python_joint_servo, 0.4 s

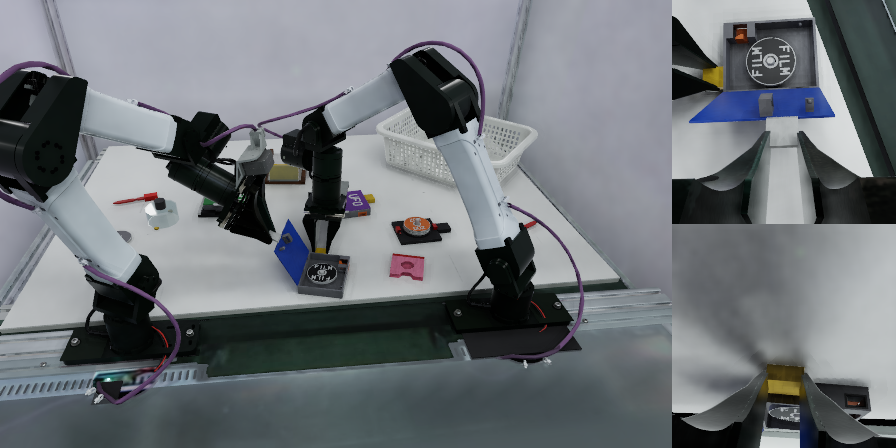R joints 46 122 88 -59 -8 60, 214 -9 12, -16 5 -99, -25 -97 -1, 24. L joints -28 71 39 -36 58 66, 145 87 106, -24 -84 -48, -96 27 -1, 22. Camera -575 52 607, 82 -9 -56, -11 -99 0
right.servo_j([0.804, 2.134, 1.529, -1.026, -0.142, 1.048])
right.gripper.move(0.024)
left.servo_j([-0.492, 1.234, 0.680, -0.624, 1.017, 1.152])
left.gripper.move(0.022)

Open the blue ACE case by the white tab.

right.servo_j([0.803, 2.134, 1.529, -1.028, -0.142, 1.045])
right.gripper.move(0.001)
left.servo_j([-0.481, 1.235, 0.662, -0.628, 0.996, 1.161])
left.gripper.move(0.016)
